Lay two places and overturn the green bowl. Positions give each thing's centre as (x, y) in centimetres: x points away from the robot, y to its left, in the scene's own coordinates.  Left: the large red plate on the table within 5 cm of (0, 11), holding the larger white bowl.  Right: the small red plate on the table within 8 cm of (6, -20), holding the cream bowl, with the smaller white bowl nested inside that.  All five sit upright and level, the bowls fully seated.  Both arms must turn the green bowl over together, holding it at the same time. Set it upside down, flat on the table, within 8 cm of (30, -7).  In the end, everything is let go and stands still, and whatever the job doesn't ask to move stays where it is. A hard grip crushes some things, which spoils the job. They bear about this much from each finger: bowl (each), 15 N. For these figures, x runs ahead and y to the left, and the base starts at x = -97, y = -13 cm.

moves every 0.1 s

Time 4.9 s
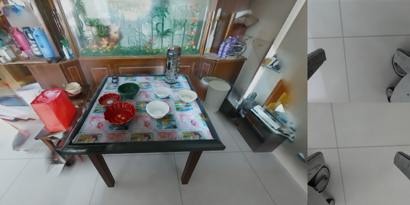C538 R605752252498599513600503499084e613635170 L390750234503599513600497500084e383626158

R504496499502499499500 L501495504501502500500
R508491501503499498500 L503489508502503500500
R517482499507498496500 L505478516505507500500
R525474498511496495500 L506469522508511500500e479490494
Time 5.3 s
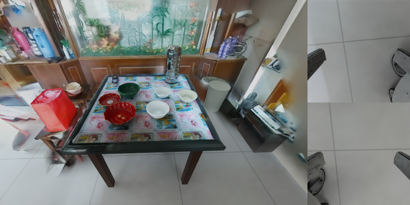C538 R611747252501598522600498502084e617630164 L392744239505598518600497492084e379625157

R533464497514493493500 L507460528510515500500e470487495
R537457499516491492500 L508452533512518500500
R535453501516489493500 L508450535513518498500
R533452503516488494500 L507451534513518498500
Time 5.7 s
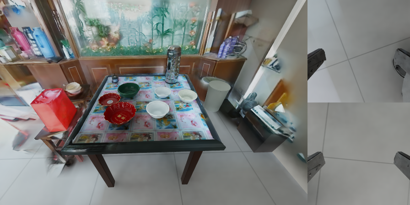C538 R625728252506589546598486516084e631615150 L395724254513593534594499466084e364619156

R531452506516486494500 L507453532513519498500
R527452508515485494500 L507454531513519497500
R523452511514484495500 L505455529513518496500
R521452513513483495500 L505457527513518495500
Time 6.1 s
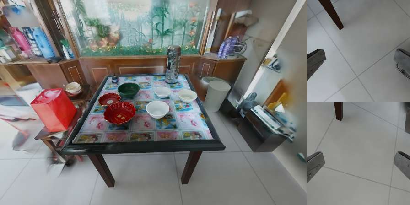C538 R635707257499576565590472534084e653597147 L398705267530584546581504441084e343611163

R518453516513482495500 L505460524512519495500
R515453518512482496500 L504462522512519494500
R511454519511481496500 L503466519511519493500
R509454521511480496500 L502469516511520493500
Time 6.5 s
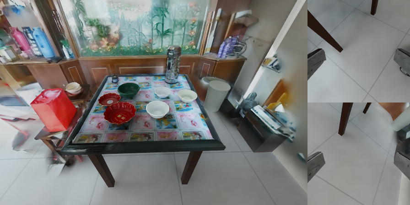C538 R641686264482563575575459552084e676579156 L400689276552570548561508421084e318597182

R507455522510481496500 L501473513510520492500
R504456522509480496500 L501476510509519492500
R501456524509479496500 L502479506509520492500
R500457525509479496500 L502481504509520491500
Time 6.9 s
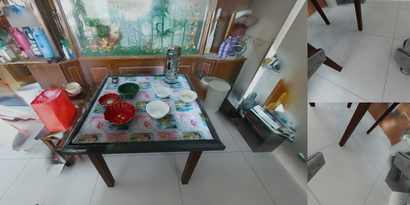C538 R642667273462554575554447565084e693561173 L401679279574556538537513408084e301580211

R498459525508480496500 L501485501509520492500
R495459526507480495500 L503487499508521492500
R493460526507479495500 L505489498508522494500
R491461526507479495500 L507490499510522496500
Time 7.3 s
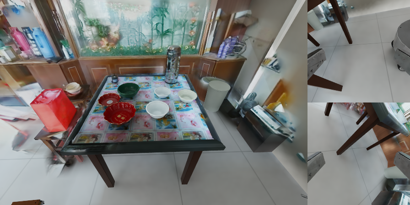C538 R639649284443549566528437572084e703543195 L401674277588544517508521403084e299574231

R489462527506479494500 L510493501512521499500
R487463526506479494500 L513496504513519503500
R484467526506479494500 L517492510514517507500
R483468527506479494500 L519489515515516509500
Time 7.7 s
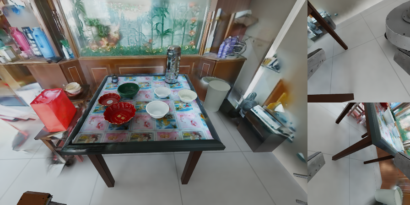C538 R633633296428549549500429570084e704529215 L406673279587550501479538410084e301573240

R480470527506479494500 L522483521516514510500
R477471529506479494500 L523479524517513511500
R474474528506479493500 L524473529518513511460
R471475529507479493500 L524469532518513511460
